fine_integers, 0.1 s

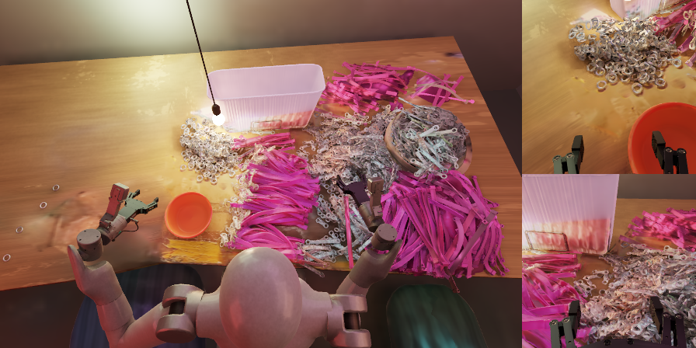R 467 -308 227, 93 27 -26, 28 -96 0, 70. L 360 438 230, 78 -26 -57, -34 -94 -4, 70. Camera 55 3 1198, 39 2 -92, 3 -100 -1
46653,-30827,22733,-23419,-3331,-17898,7040,35960,43832,22950,26271,-4858,13903,7040

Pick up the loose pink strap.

46816,-30560,22653,-23599,-3812,-17407,3481,35960,43832,22950,26271,-4858,13903,7040
